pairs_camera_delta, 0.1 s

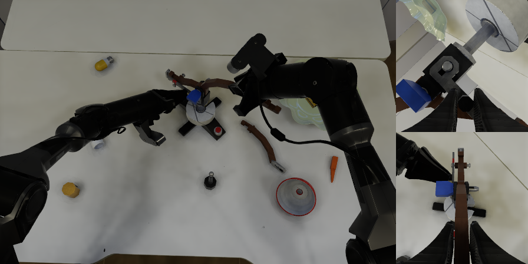R 79 -95 684, -51 -7 86, 60 -74 30, 12. L -43 -88 821, 80 -30 52, -58 -14 80, 12. Camera 863, 0 -38 -93

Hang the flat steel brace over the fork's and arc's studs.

R: position x=+0 y=+0 z=+0 grip=-12 | L: position x=-1 y=+1 z=+3 rotation rx=-0.1 ry=+0.2 rz=+0.3 grip=-2
